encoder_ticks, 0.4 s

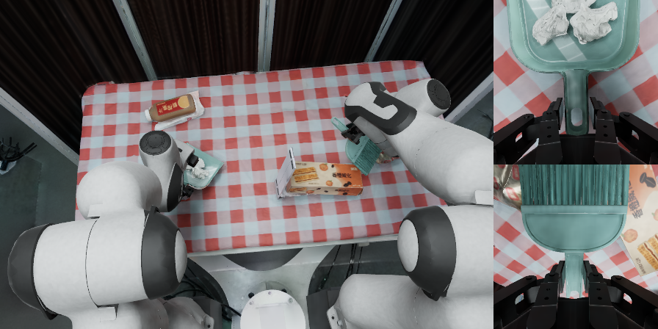R joints -15 -2 10 -146 42 149 42, 482 -261 166, 22 32 -92, -79 61 2, 21. L joints -33 1 33 -161 5 159 -15, 364 252 66, -4 4 -100, -56 -83 -1, 31. Camera 7 57 1192, 36 -2 -93, -7 -100 -1
1874,2020,2159,382,2522,3740,2525,21,1670,2065,2423,222,2099,3859,1872,31

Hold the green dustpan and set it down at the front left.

1827,1953,2160,280,2327,3783,2744,0,1701,2007,2442,171,2146,3867,1780,0
